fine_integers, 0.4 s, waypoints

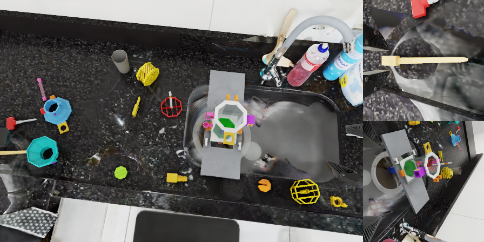R 360 -310 211, 41 71 -57, 87 -49 1, 102. L 257 692 47, -4 27 -96, -99 -15 0, 33. Camera 160 48 884, 31 4 -95, 12 -99 0
35989,-30991,21096,-21038,-12294,-11064,10227,25711,69250,4732,-22339,19248,3063,3294

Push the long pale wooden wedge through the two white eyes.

35996,-30980,21099,-21037,-12295,-11071,10299,25738,69463,3393,-22415,19209,2992,3250
